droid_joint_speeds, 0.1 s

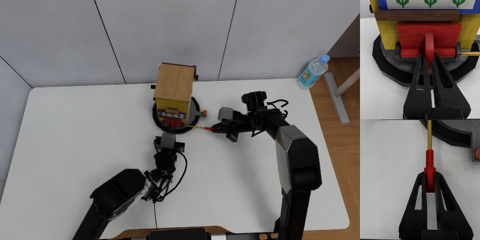R joints 7 126 -90 32 48 -62, 416 -153 51, 15 76 -63, 98 -20 -1, 13. L joints -48 136 -53 -80 38 -3, 426 5 49, 98 -18 -10, -18 -98 0, 8. Camera 72 -12 879, 42 -1 -91, -5 -100 -1

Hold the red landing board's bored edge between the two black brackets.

[0.03, 0.01, -0.03, 0.03, -0.02, 0.01, 1.00, 0.00, 0.00, 0.00, 0.00, 0.00, 0.00, 1.00]
